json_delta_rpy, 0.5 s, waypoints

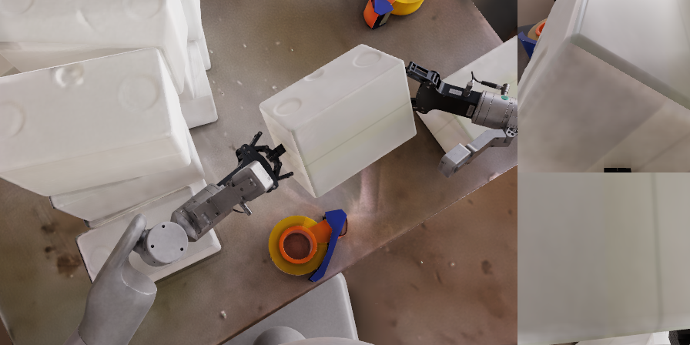R 478 -275 204, 55 80 -24, 29 9 95, 71. L 398 -45 207, 51 -80 -31, -86 -47 -22, 0. Camera 190 29 997, 22 -4 -98, -19 -98 0

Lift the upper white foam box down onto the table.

{"right": {"position": {"x": 58.4, "y": 20.2, "z": -46.3}, "rotation": {"roll": -16.9, "pitch": 19.4, "yaw": -0.4}}, "left": {"position": {"x": 16.5, "y": -27.3, "z": -46.4}, "rotation": {"roll": 4.9, "pitch": 8.4, "yaw": 13.1}}}
